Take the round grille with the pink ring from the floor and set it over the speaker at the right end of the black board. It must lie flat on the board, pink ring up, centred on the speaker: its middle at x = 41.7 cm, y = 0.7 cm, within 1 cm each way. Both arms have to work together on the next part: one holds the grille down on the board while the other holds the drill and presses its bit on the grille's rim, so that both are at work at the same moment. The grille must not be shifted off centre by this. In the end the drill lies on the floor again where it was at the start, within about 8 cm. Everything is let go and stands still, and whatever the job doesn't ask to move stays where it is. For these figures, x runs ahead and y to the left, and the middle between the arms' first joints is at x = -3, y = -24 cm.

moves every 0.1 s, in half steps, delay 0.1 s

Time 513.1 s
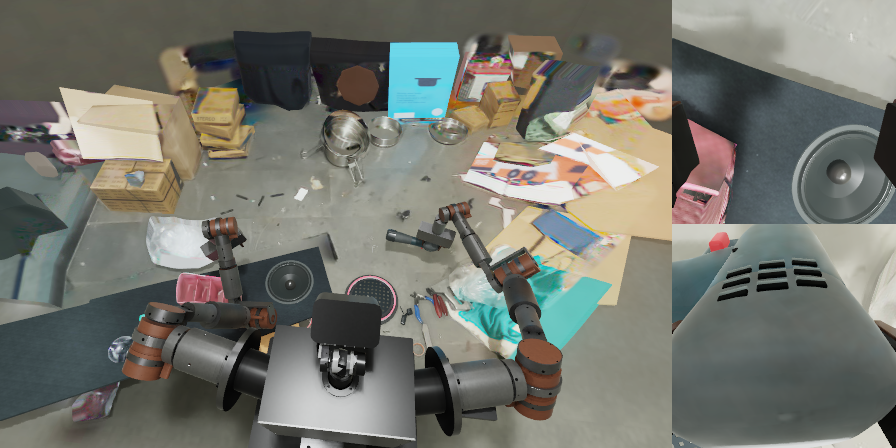C555 R610830453510598516591497460062e631747370 L404798427501595531582482555072e427782353

R502526494504504500490
R499526487506504499490
R493522484507502497490
R495524485505500496490
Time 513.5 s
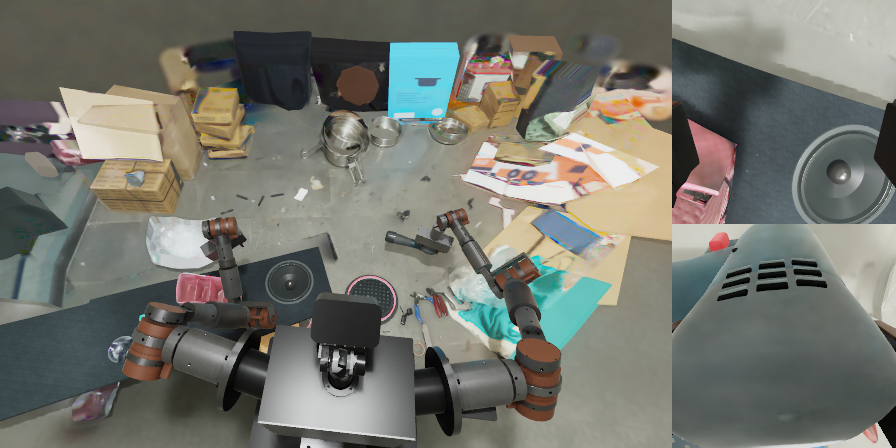C555 R609835451511597520590499457062e633751367 L404798427501595531582482555072e427782353

R495524485506500499490
R495520485506502499490
R495520485505502496490
R493522484507500497490
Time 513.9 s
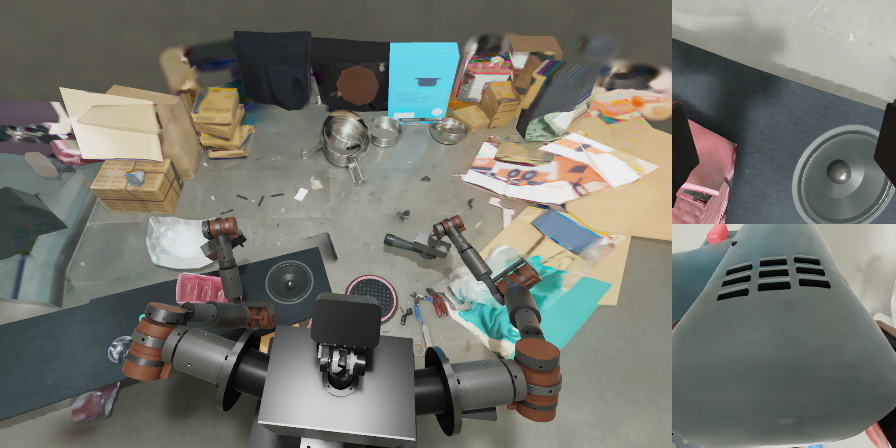C555 R607839448512596524590499457062e635755363 L404798427501595531582482555072e427782353

R492522483507500497490
R495522482507500497490
R493522484507502497490
R495520485505500496490
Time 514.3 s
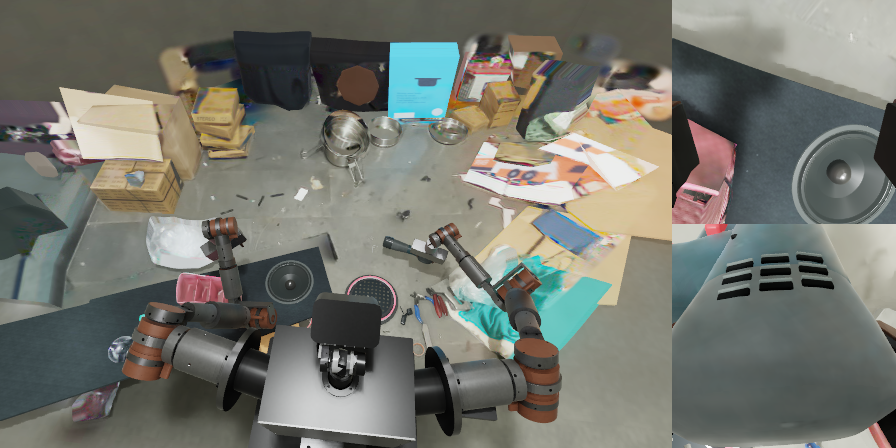C555 R606844445515594529590499457061e637759360 L404798427501595531582482555072e427782353

R493520484507500497490
R493522484509502496490
R493524484508500495490
R493524484507500497490
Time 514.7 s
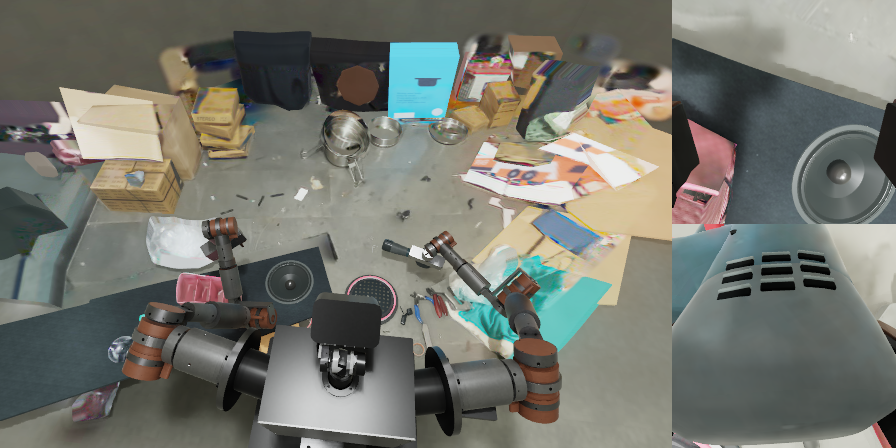C555 R605848442518592535590499457061e638762356 L404798427501595531582482555072e427782353

R492522483508502498490
R492524483508502495490
R497516489
R497516493506500499490
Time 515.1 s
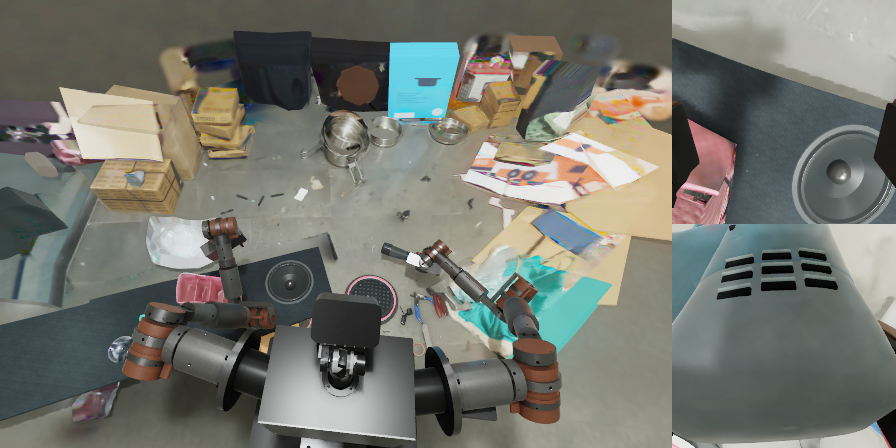C555 R604853439521589540590498457061e637766353 L404798427501595531582482555072e427782353

R496522495508500498490
R496528491508500495490
R497528493509502496490e485524479
R495526492508502498490e486524477
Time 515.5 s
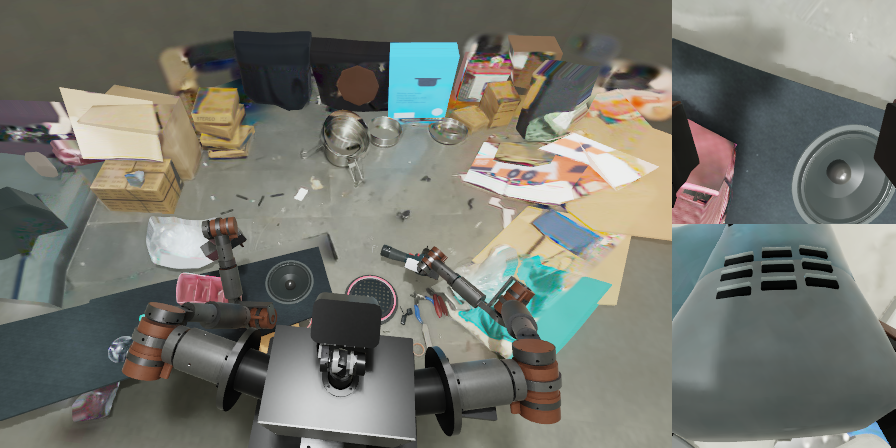C555 R603857438523586545590498457061e636769350 L404798427501595531582482555072e427782353

R497518493
R501520498506500499490
R502524504509500496490
R501528503508502495490
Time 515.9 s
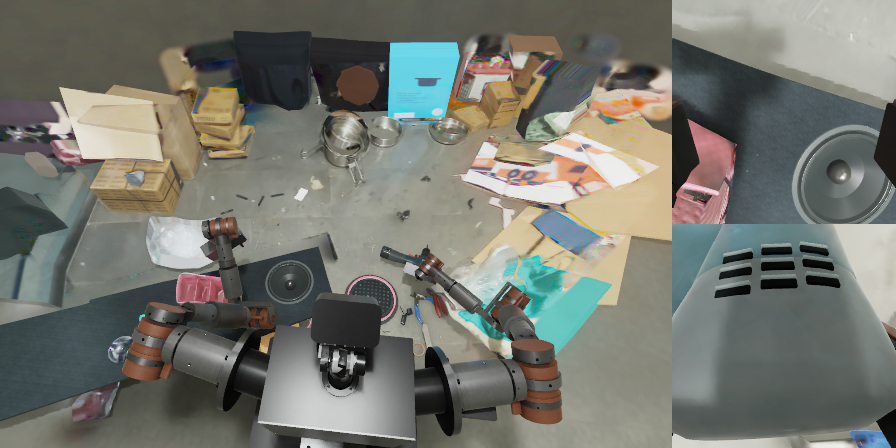C555 R603862437525583549590499457061e634772347 L404798427501595531582482555072e427782353

R501526503507502497490
R501524503507500497490
R502514501
R502512504503502499490
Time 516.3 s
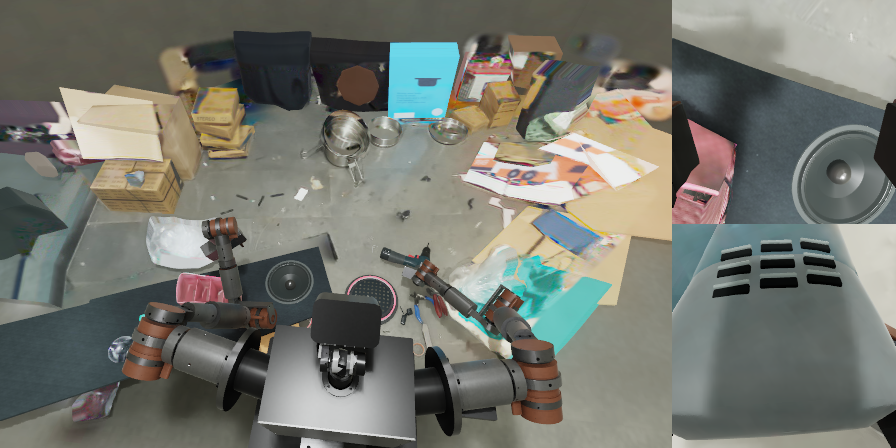C555 R604867438527580554590498457061e630774346 L404798427501595531582482555072e427782353

R504516509
R502516508504502500490
R502512508506502499490
R503512507
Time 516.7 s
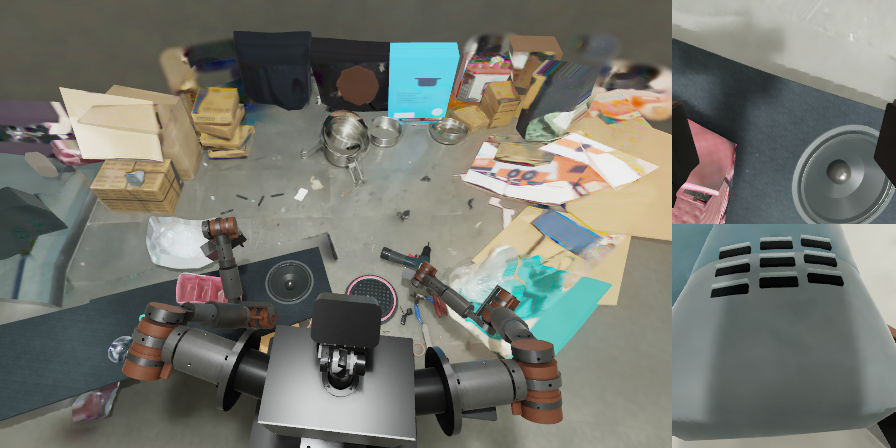C555 R605870440528578556590498457061e627775346 L404798427501595531582482555072e427782353

R503512507503500499490
R503510507
R502510504503502499490
R501508506
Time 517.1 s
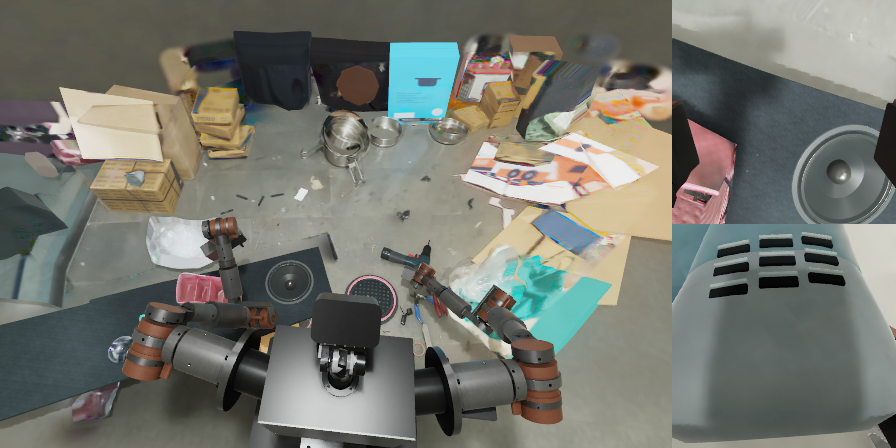C555 R606873441529577557590497457061e624775347 L404798427501595531582482555072e427782353

R501506503503502502490
R501502503
R502506501
R501506503
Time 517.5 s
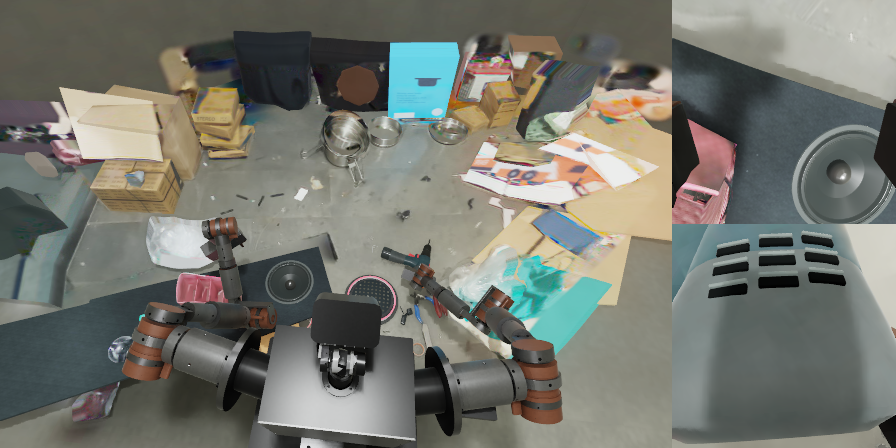C555 R606874442529576558590498457061e623775347 L404798427501595531582482555072e427782353

R501506503
R501504503503500499490
R501504503
R500504500
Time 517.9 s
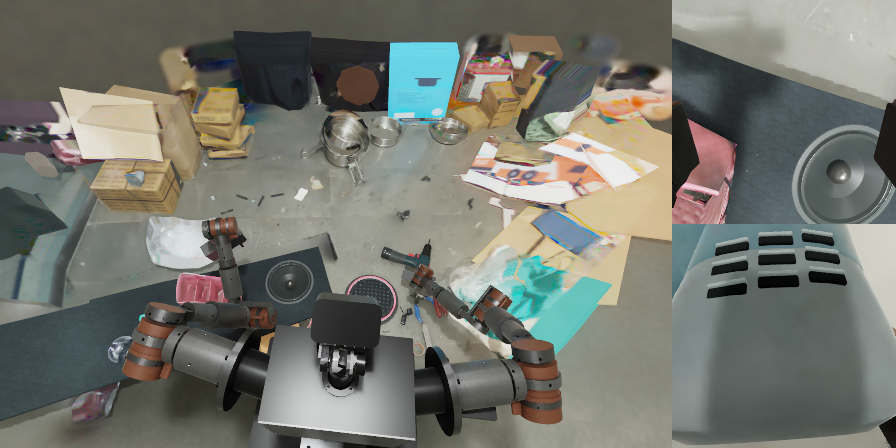C555 R606875442529575559590498457061e622775347 L404798427501595531582482555072e427782353

R500504500
R501504503
R501504503
R501504503
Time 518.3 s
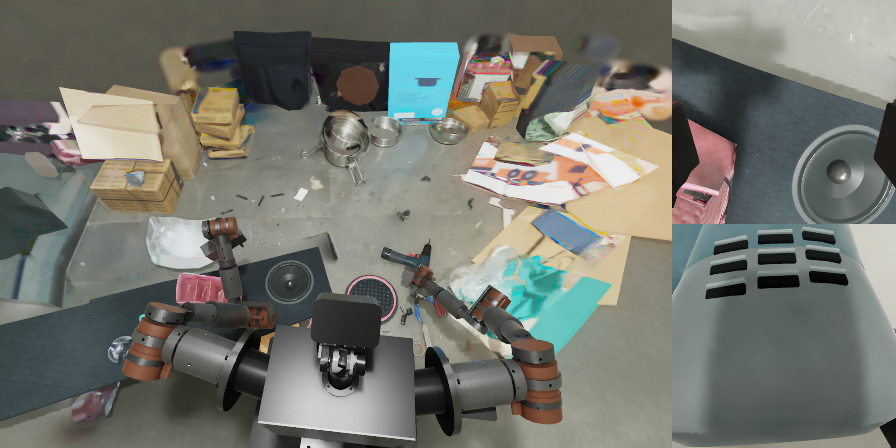C555 R606876442529575559590498457061e620775347 L404798427501595531582482555072e427782353

R499504502
R499504502
R502504501
R502504501
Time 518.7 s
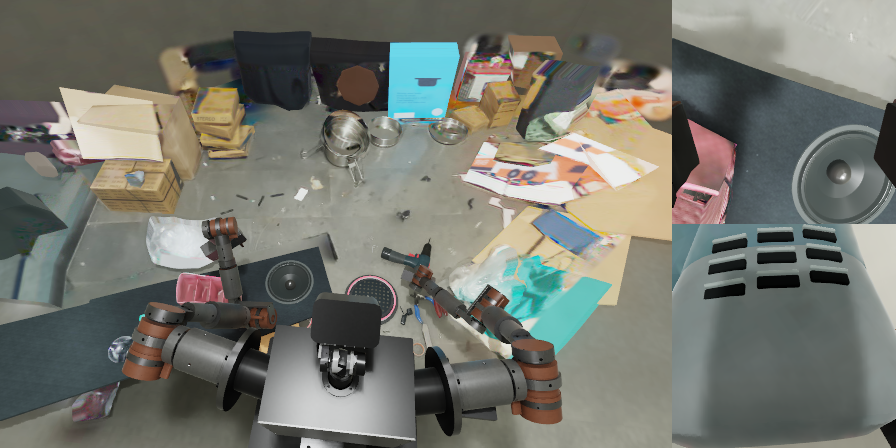C555 R606877443529575559590498457061e619775347 L404798427501595531582482555072e427782353

hold
hold
hold
hold
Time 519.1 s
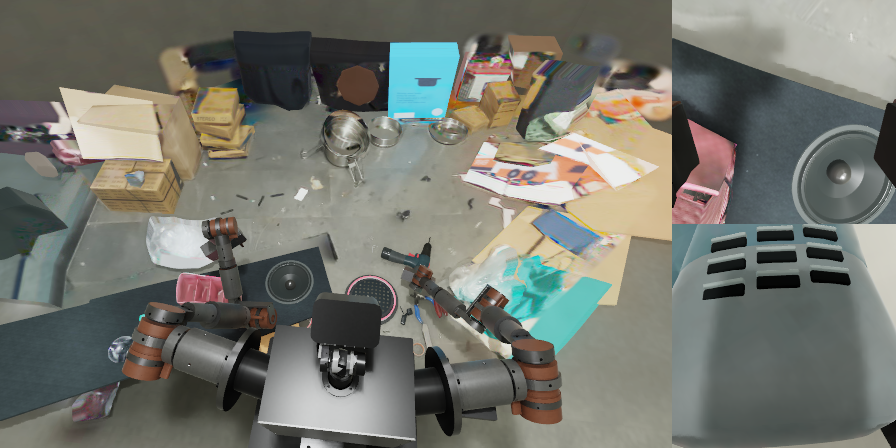C555 R606877443529575559590498457061e619775348 L404798427501595531582482555072e427782353

hold
R500500500501502498514
R500500500501502498511
R499500502500498500506
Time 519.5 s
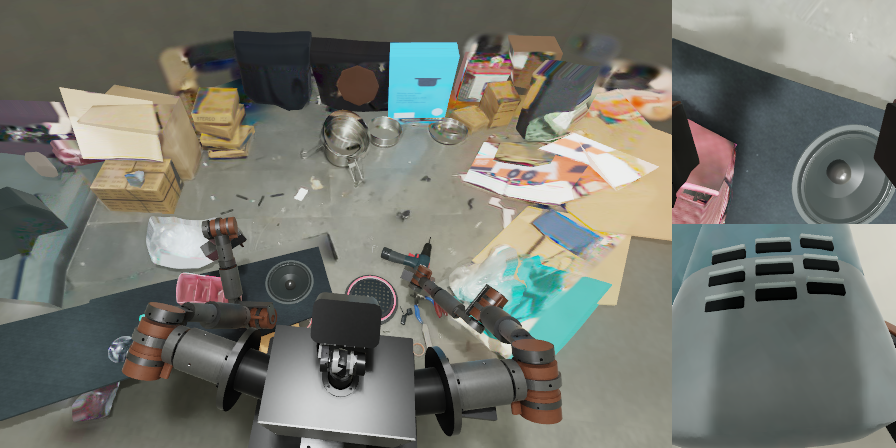C555 R606877443530575560590499456070e618775348 L404798427501595531582482555072e427782353

hold
hold
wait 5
R498488496
R495478492
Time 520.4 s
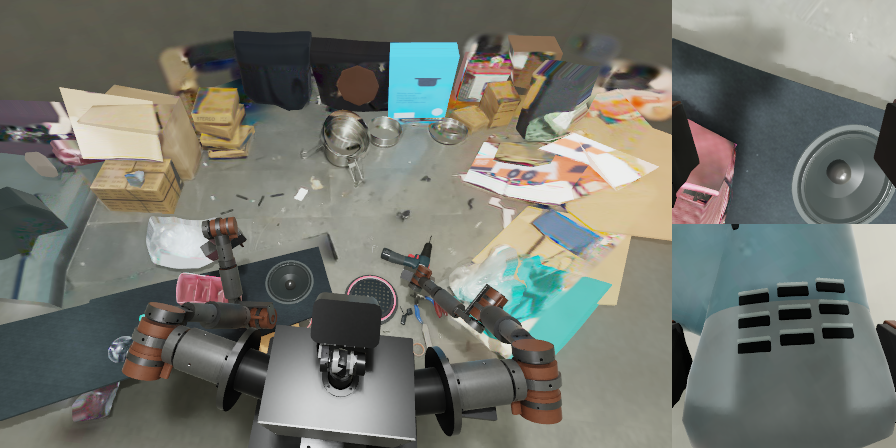C555 R605876443529575560590500456073e619775348 L404798427501595531582482555072e427782353

R498476492
R498474492
R495474492
R498486496
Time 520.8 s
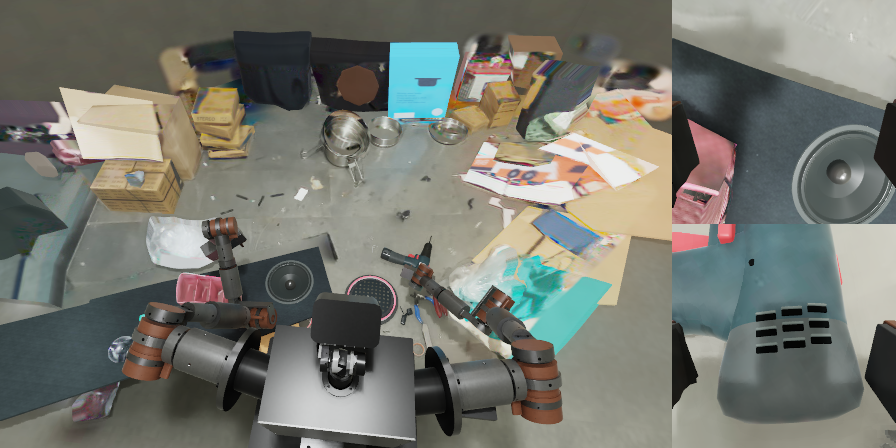C555 R604870442529574560590500456073e624775346 L404798427501595531582482555072e427782353

R499486494
R498478492
R497474493
R495474492
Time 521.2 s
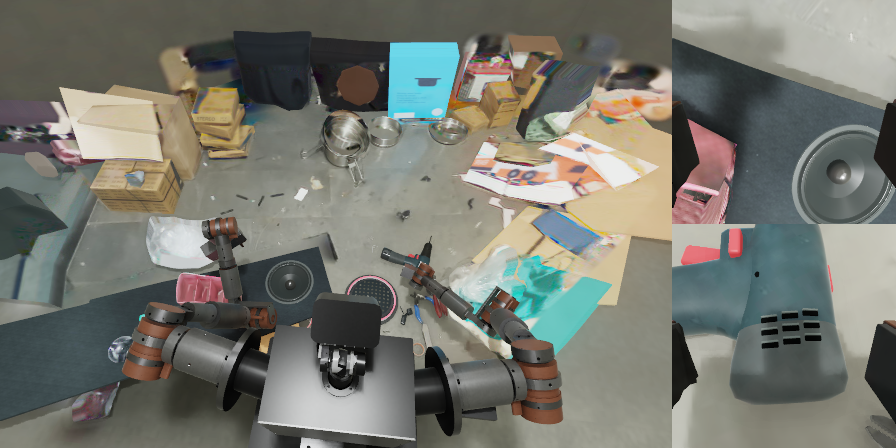C555 R603865441529574560590500456073e628775345 L404798427501595531582482555072e427782353

R495474492
R497480493
R499482494
R497478493
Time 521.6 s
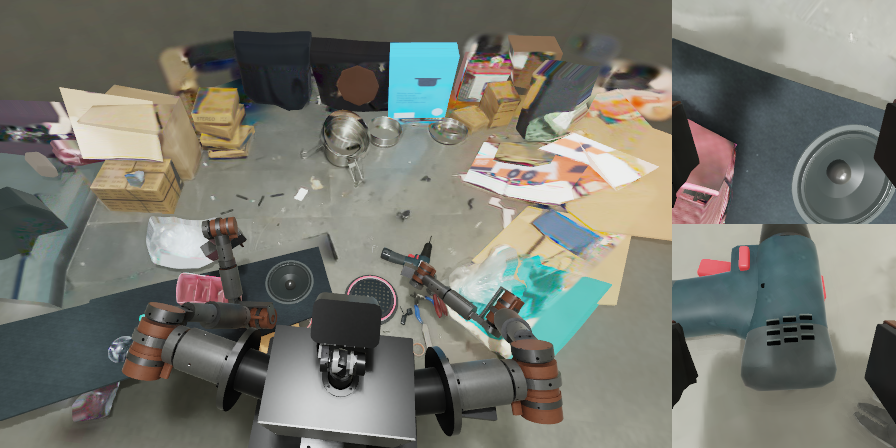C555 R603861439529574560590500456073e632775345 L404798427501595531582482555072e427782353

R495474492
R495474492
R497474493
R497474493e508504491
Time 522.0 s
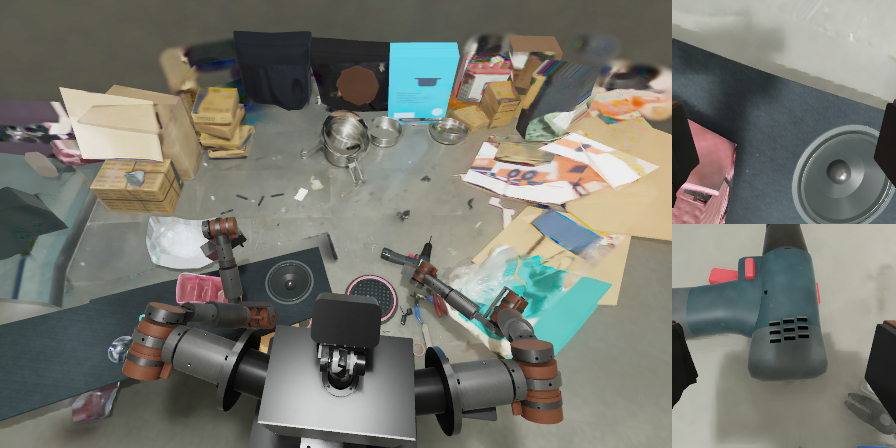C555 R602856438529574560590500456073e634774344 L404798427501595531582482555072e427782353

R497480493e505506492
R499492494
hold
hold
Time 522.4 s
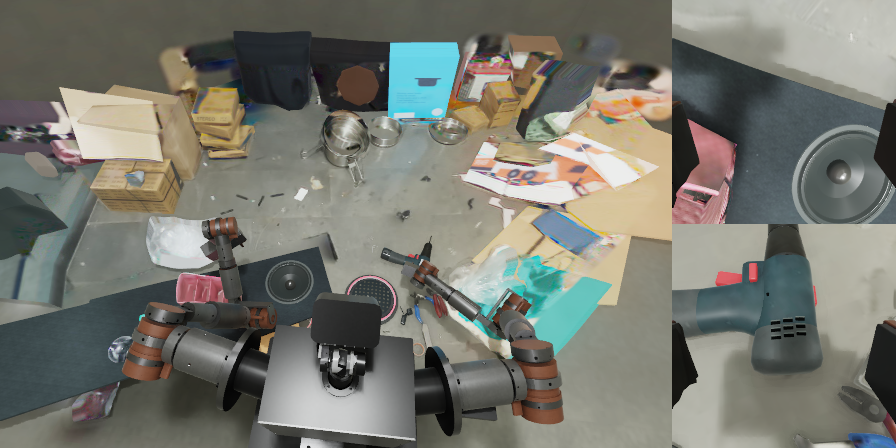C555 R601853436529574560590500457073e636775343 L404798427501595531582482555072e427782353

hold
R498502499e497500501
R495508497496496500500e497500501
R492514495491492499500e499498502
R488518490488490500500e498498503
R482522487487486499500e500498504
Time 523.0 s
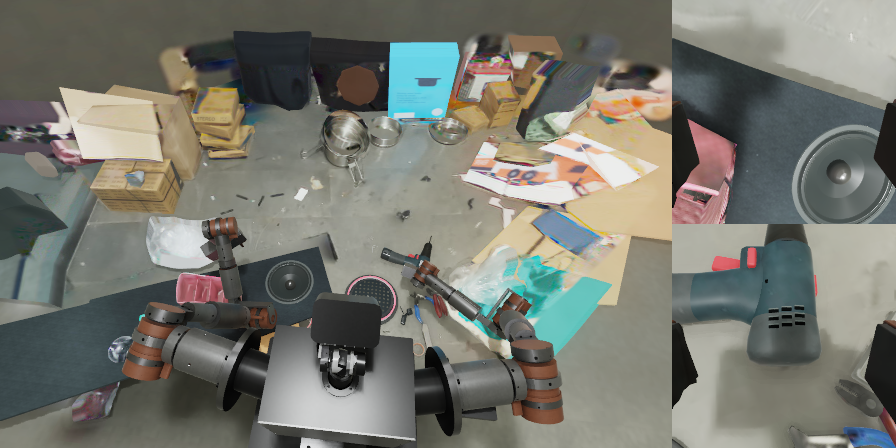C555 R601855435527577557592497461073e636775343 L404798427501595531582482555072e427782353

R479528484484482499500e500498504
R477530483483478501500e500496504
R474530481483476501500e500496504
R471530479480474502500e498496506
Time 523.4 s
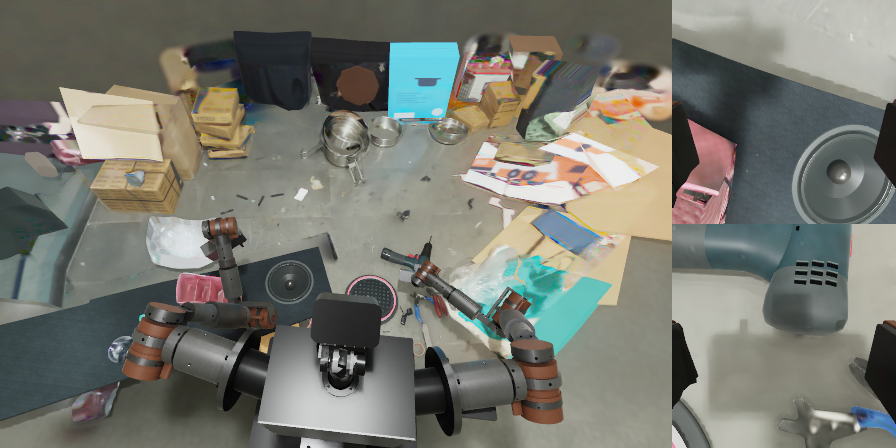C555 R595861431519584551597493476073e636774344 L404798427501595531582482555072e427782353

R466530479481472504500e497496508
R465528480482472505500e498496506
R464524482484470507500e497496508
R463520484486470508500e500494507
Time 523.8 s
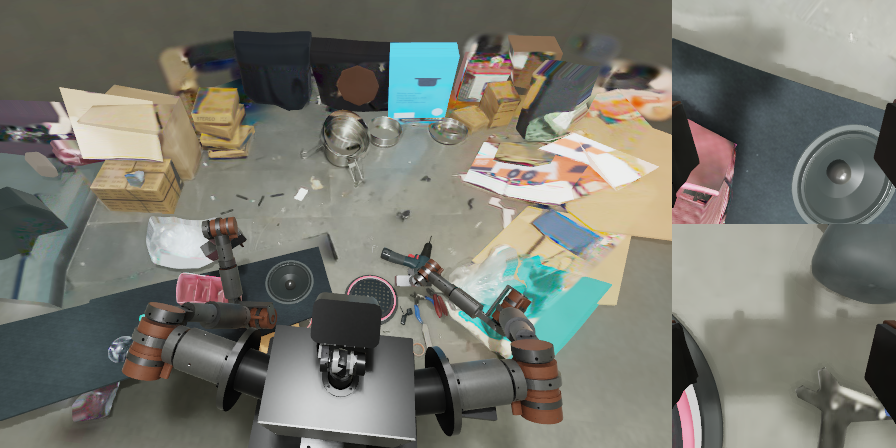C555 R588868426505591541600494500073e636773345 L404798427501595531582482555072e427782353

R462516485487470509500e497494508
R461512490491470511500e500494507
R463508495495470511500e500494507
R467502500498472511500e500494507
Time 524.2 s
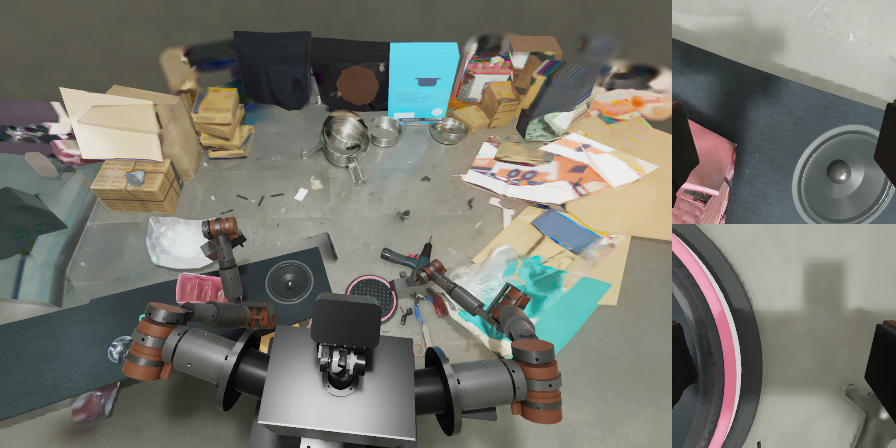C555 R579871424489594532597503524073e635772347 L404798427501595531582482555072e427782353

R469498504500474512500e498494506
R470496510501474513500e498494506
R475494513504478512500e497494508
R479490518506480509500e498494506
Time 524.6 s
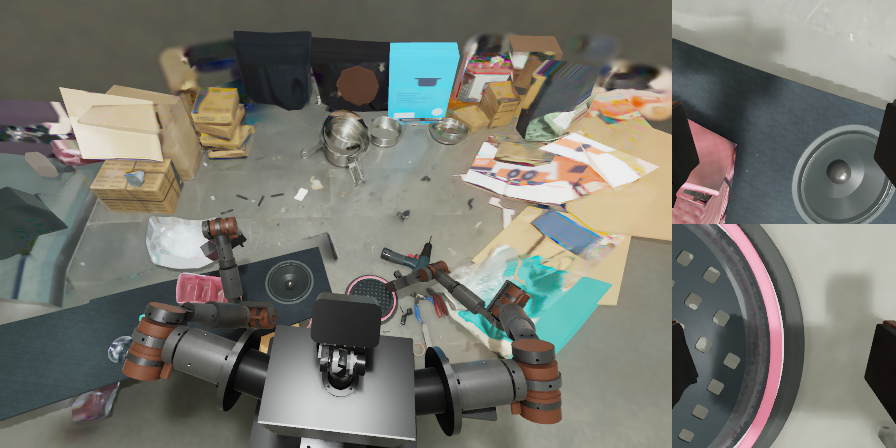C555 R572871425474592529589511544072e635771348 L404798427501595531582482555072e427782353

R483490520507482507500e498496506
R485488524508486510500e498496506
R491488525509486508500e501496506
R496488526510488506500e502496504
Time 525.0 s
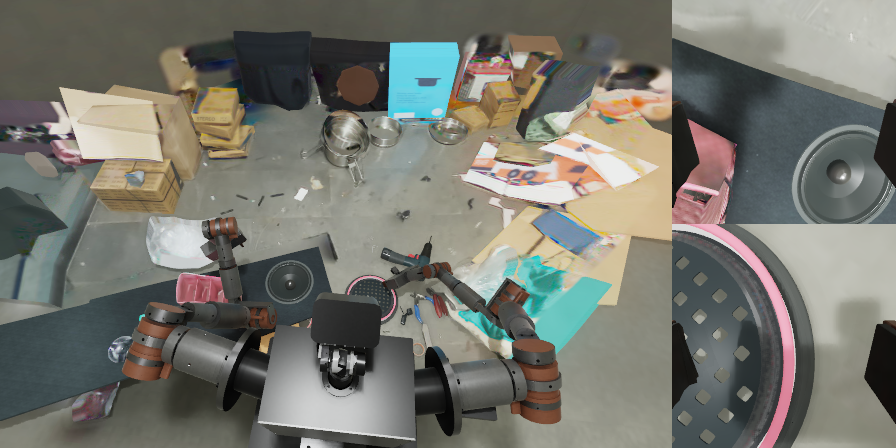C555 R568868430464588530581514557072e634770350 L404798427501595531582482555072e427782353

R497488524511492505500e502496504
R501490522510494504500e502496504
R500490519508494503500e501498503
R502492515506496502500e499498502
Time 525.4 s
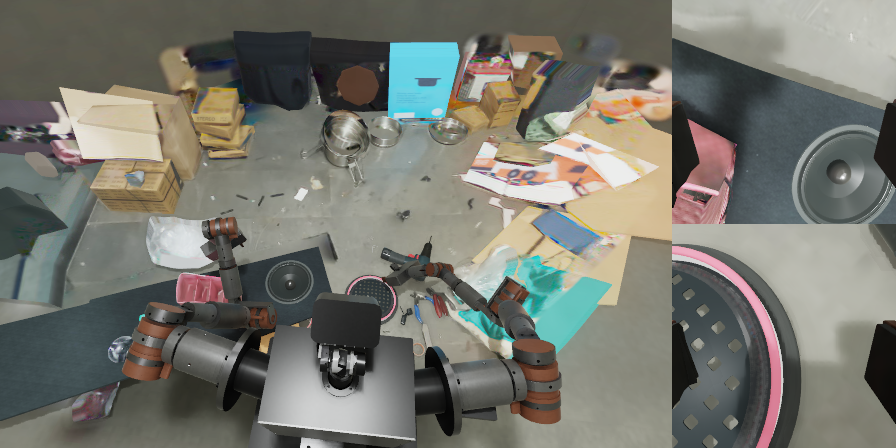C555 R567866434458584534576512563072e634769351 L404798427501595531582482555072e427782353

R503496511504496500500e499498502
R500498507e499498502
Re500500500
hold
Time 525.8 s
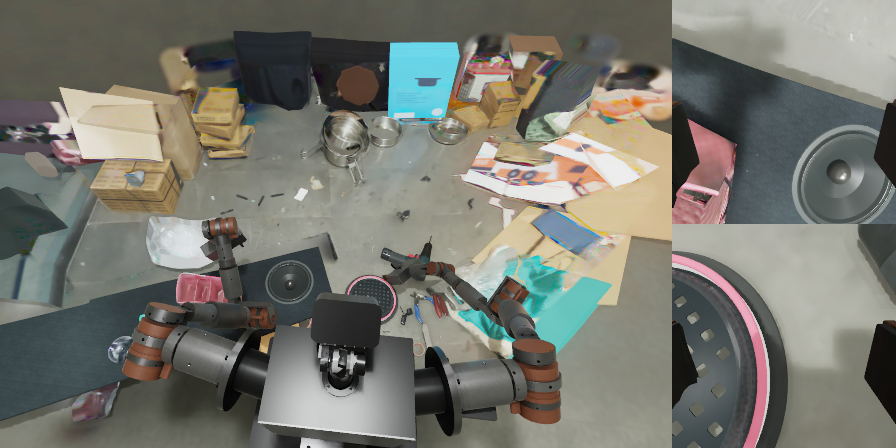C555 R568865436458583536575510565072e634769351 L404798427501595531582482555072e427782353

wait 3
L501498503e499500502
L504492512504498500500e493500503
L510484525509496501500e490502505
L515478536512498500500e485502509
L521472546514496500500e478502512
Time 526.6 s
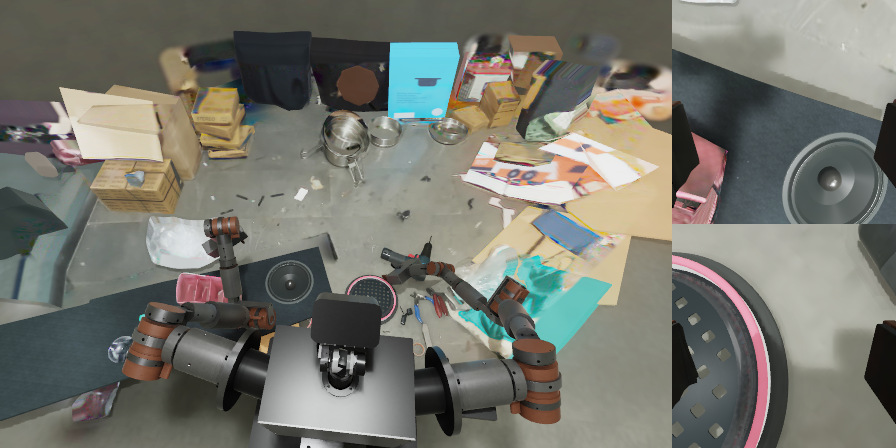C555 R568865437458583536575510565072e634769351 L405796430500594535581479555072e425782354

L529466551517496499500e473502513
L540460553520498498500e470502514
L549458554521496497500e468500518
L561458553520498494500e465500518
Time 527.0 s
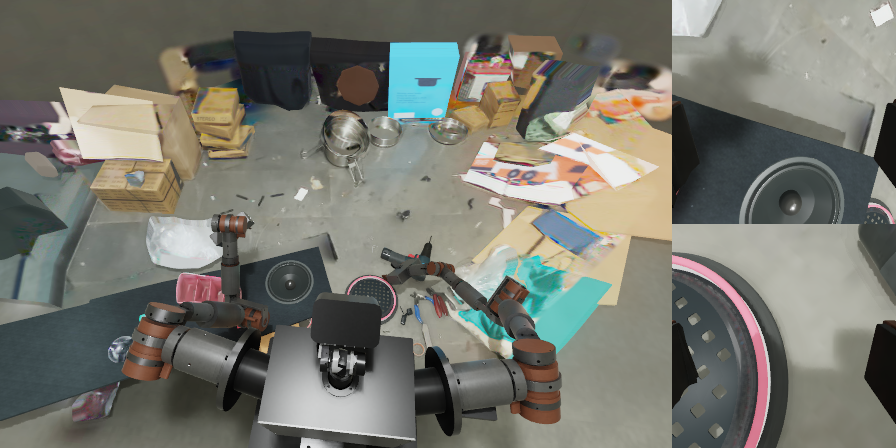C555 R568865437458583536575510565072e634769351 L413787442500588548578470555072e419782357

L572462547520500491500e462498519
L582466539519500488500e461498518
L592472527517502487500e459498519
L599480515513506487500e459496519
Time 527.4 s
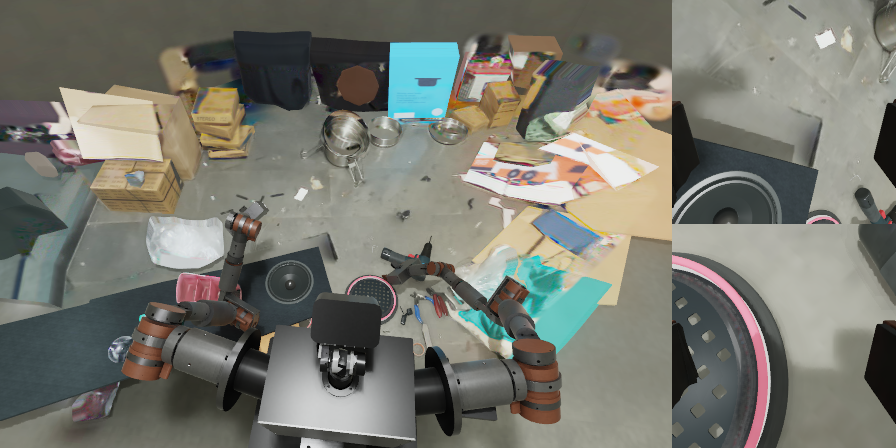C555 R568865437458583536575510565072e634769351 L429779452506579561574455550072e411782361

L603492501510506485500e459494519
L606504489506506483500e459494517
L606518474502508482500e462494516
L600528461496508483500e463492514
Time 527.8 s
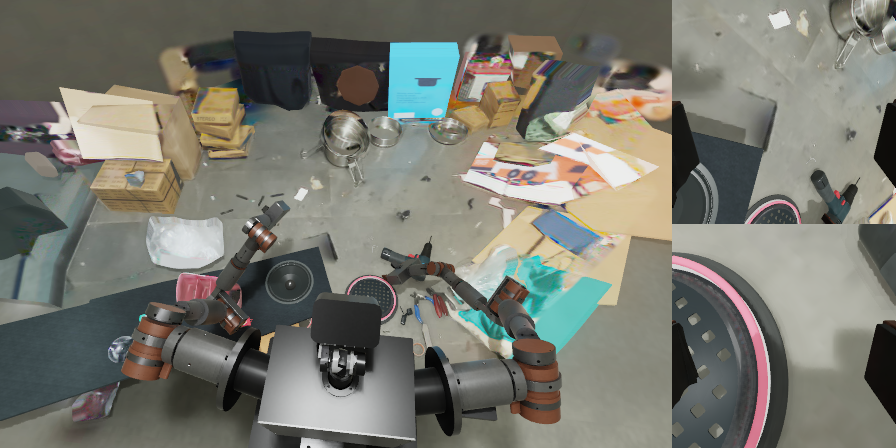C555 R568865437458583536575510565072e634769351 L453777452519573566568442544072e402781365

L593540450492508483500e464492515
L587548441489508484500e465492511
L573556433486508489500e469492511
L561560430483506489500e470492510
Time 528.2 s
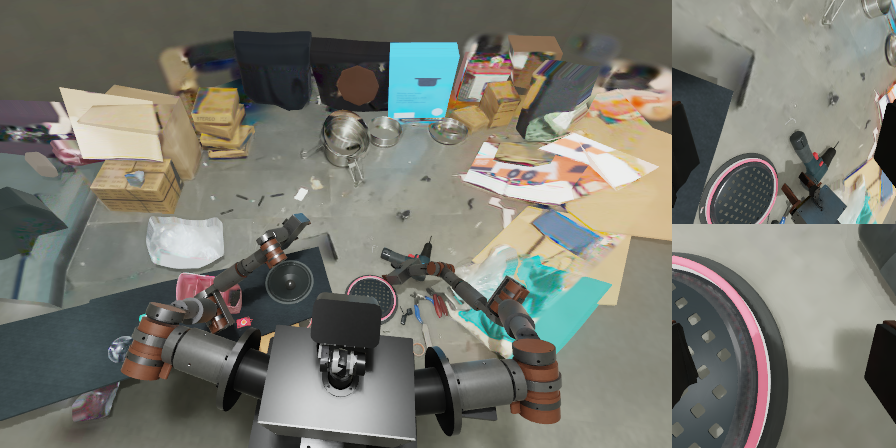C555 R568865437458583536575510565072e634769351 L473786441533573560562436545072e395779368

L552560429483504489500e471492508
L540560428484502492500e475494506
L528556433483502494500e480494506
L520548442483502497500e482494505
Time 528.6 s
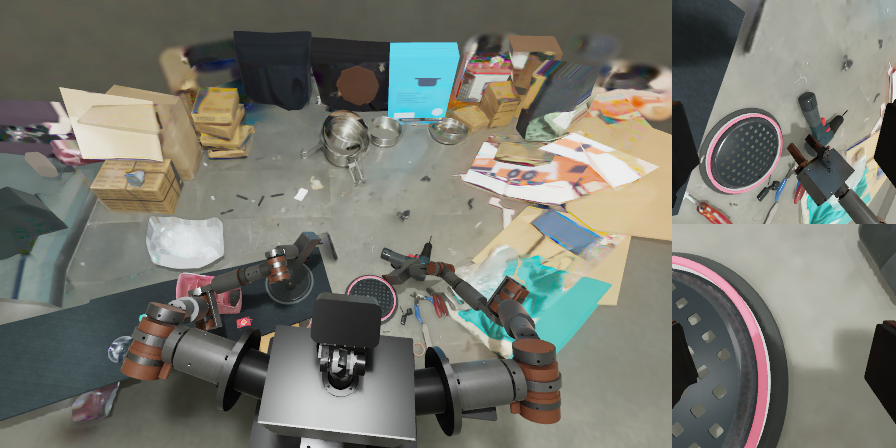C555 R568865437458583536575510565072e634769351 L485799426540577549558437552072e389778370

L514540452487502499500e488496504
L508528465491500499500e490498501
L503516481e494498501
L503506492e496500500
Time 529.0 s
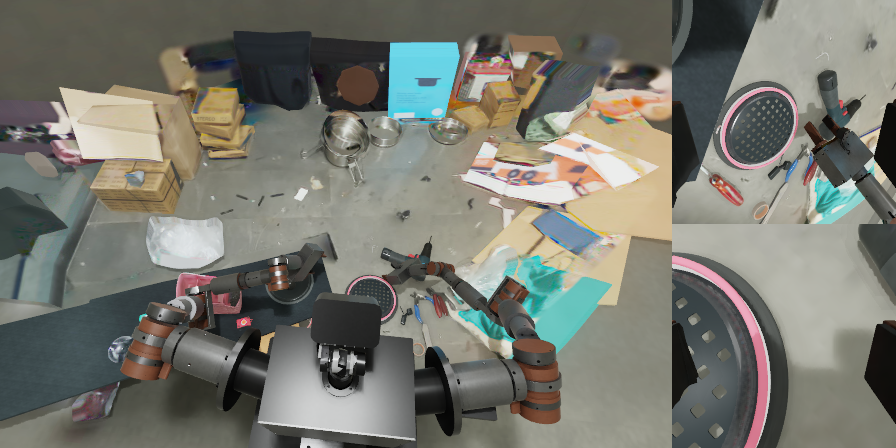C555 R568865437458583536575510565072e634769351 L487806416542580542557441557072e387777370

hold
hold
hold
hold
R500500500502500501460 L509506496500500500460
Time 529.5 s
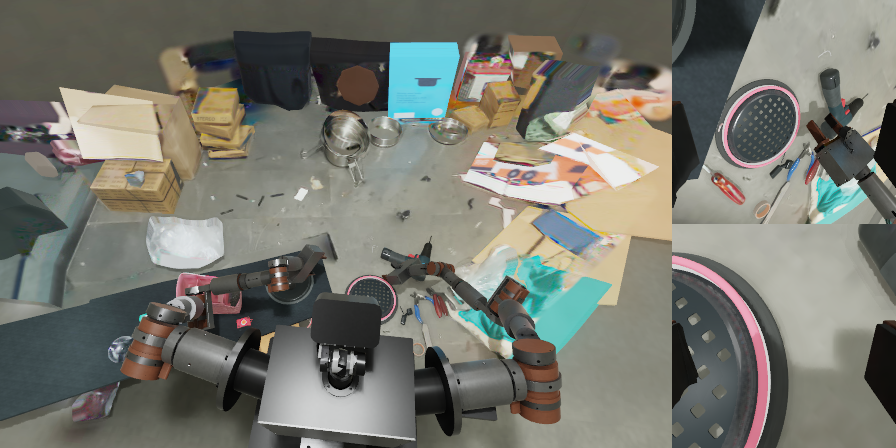C555 R568865437458583536575510565072e634769351 L488807416542581542557441557072e387777370

R500500500502500501460 L518512495500500500460
R501500498499500502460 L521514492500500500475e533530466
R500500500500500500463 L524514492500500500490e539534456
R500500500500500500480 L526514488
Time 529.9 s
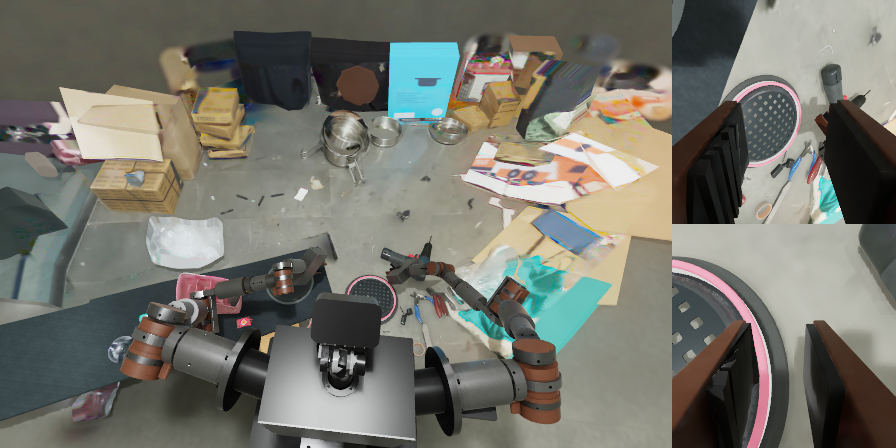C555 R567864437457583536575510566010e634769351 L492810414542581542558441556030e391780367

L524514492
L524514492e531520470
L516510493e527522465
L515510491
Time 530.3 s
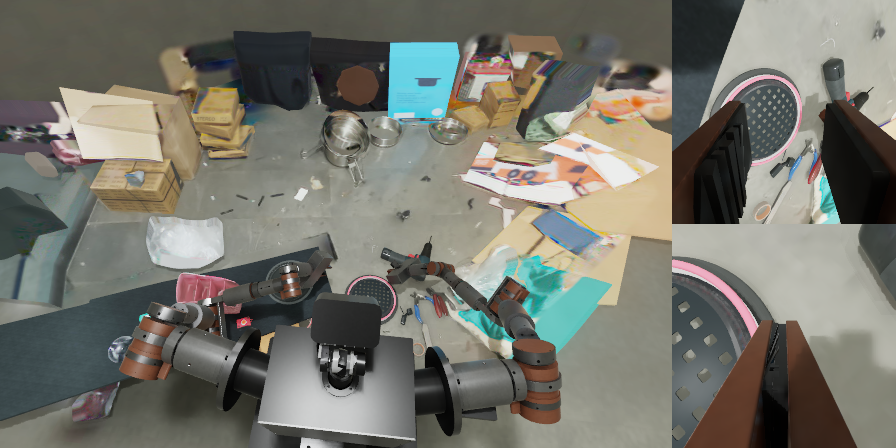C555 R567864437457583536575510566000e634769351 L496812412542581542558441556028e397784361

L519512493
L524514492e529514473
L524514492e533516466
L522514491
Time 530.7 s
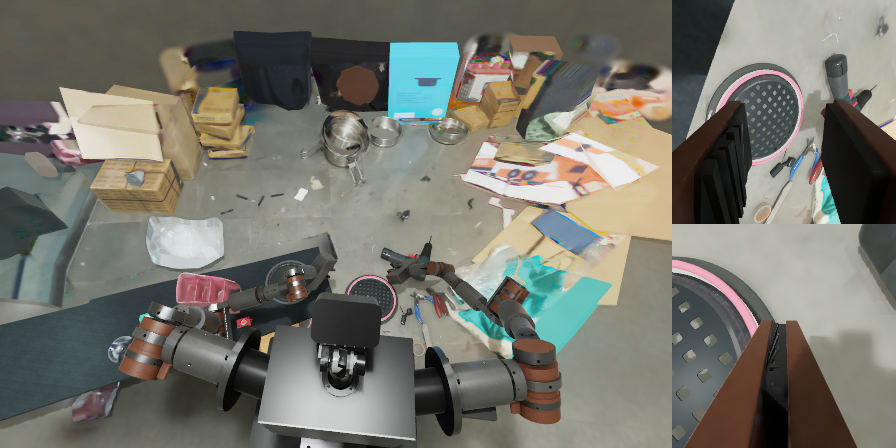C555 R567864437457583536575510566000e634769351 L500815411541581542558441556028e402786357

L521514492
L524514492
L515510495e521510473
L515510495e524512470
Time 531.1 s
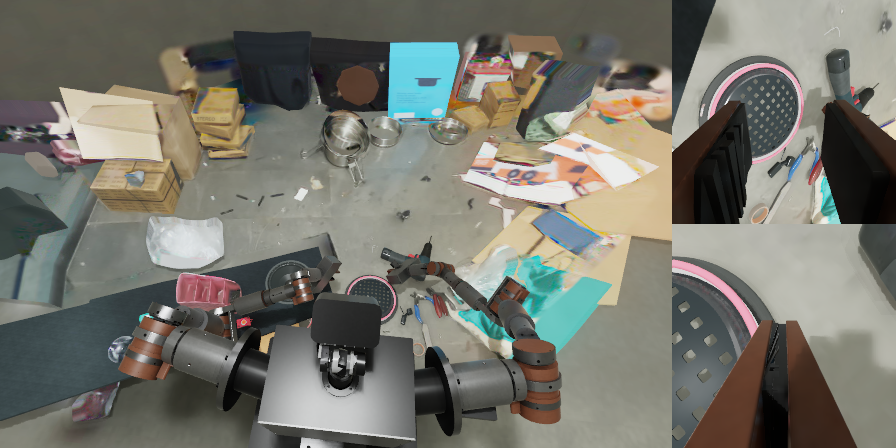C555 R567864437457583536575510566000e634769351 L504818410541581542558441556028e407788354

L522514491
L522514491
L521514492
L523514493
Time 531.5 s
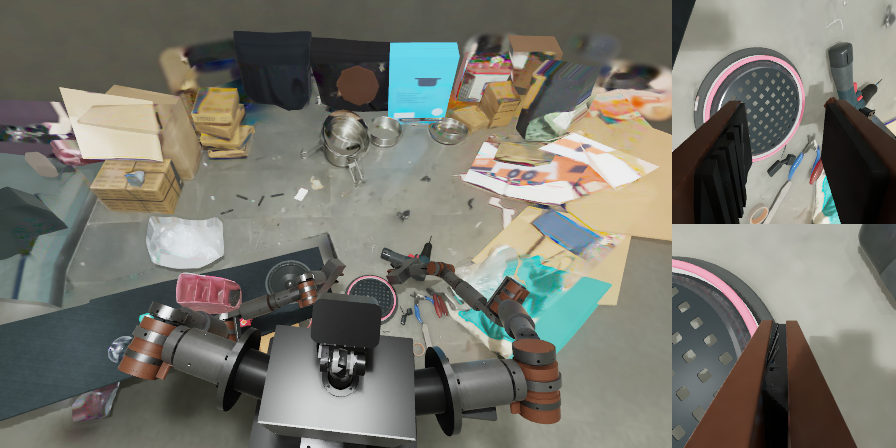C555 R567864437457583536575510566000e634769351 L509821409541581542558441557028e412789350

L523512493
L521514492
L515510495
L513510494
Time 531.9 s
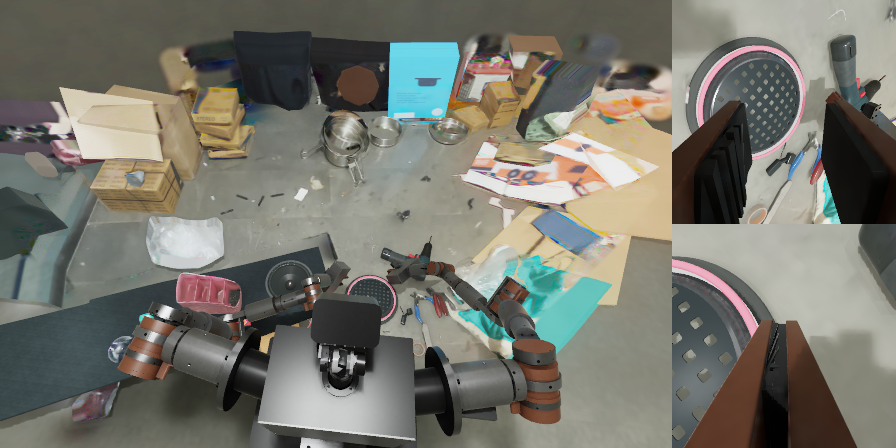C555 R567864437457583536575510566000e634769351 L513824408541581542558441557028e415789349

L519514493
L521518492
L520518491
L520516491
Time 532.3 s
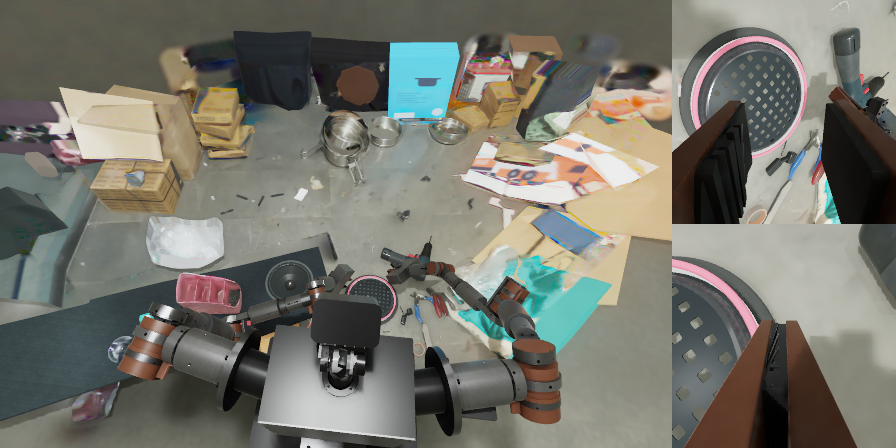C555 R567864437457583536575510566000e634769351 L517827406541581542558441557028e417789348

L521516492
L515512495
L511514493
L514520492
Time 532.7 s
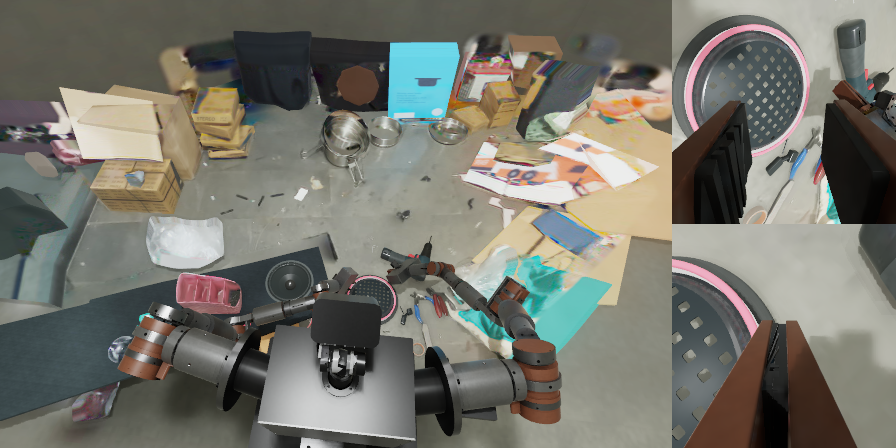C555 R567864437457583536575510566000e634769351 L521831405541581542558441557028e420789346

L514522492
L514522492
L514522492
L511516493
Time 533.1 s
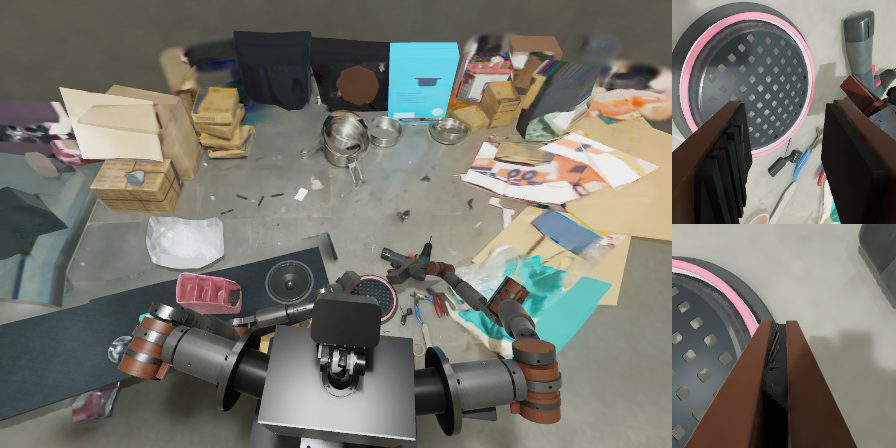C555 R567864437457583536575510566000e634769351 L524836403541581542558441557028e422789345

L508518495
L508524495
L507526493
L507526493
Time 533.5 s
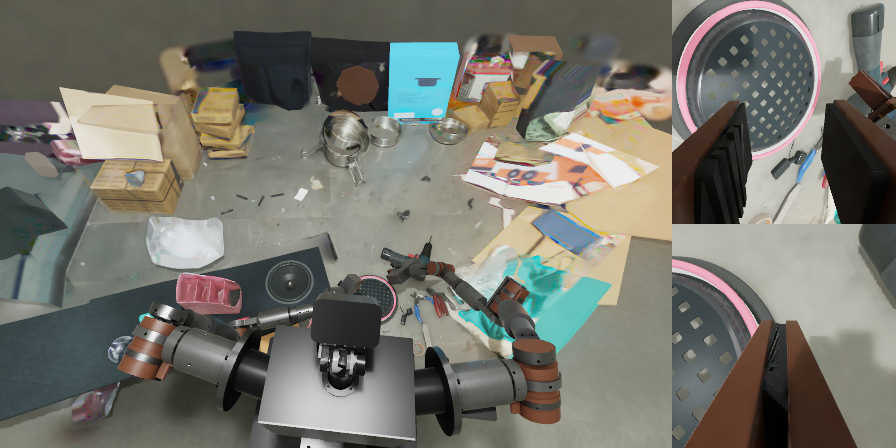C555 R567864437457583536575510566000e634769351 L526840402541581542558441557028e423789344

L507526493
L503516495
L500518496
L500524496
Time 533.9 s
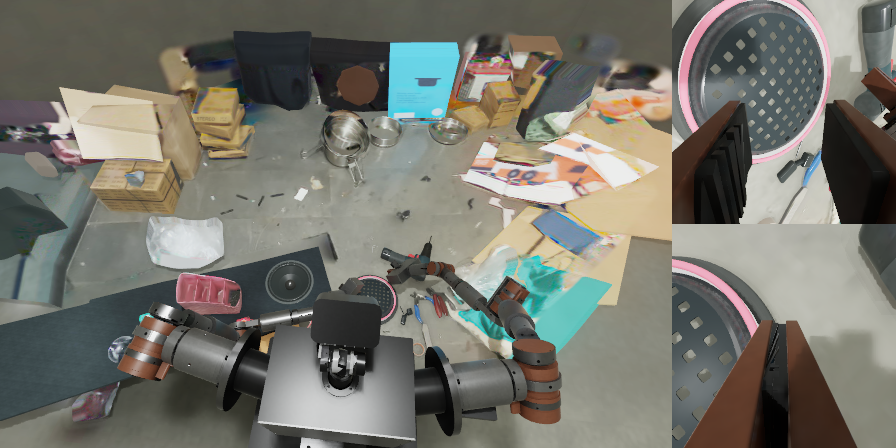C555 R567864437457583536575510566000e634769351 L527844401541581542558441557028e424789343

L499526494
L500528496
L500528496
L500518496
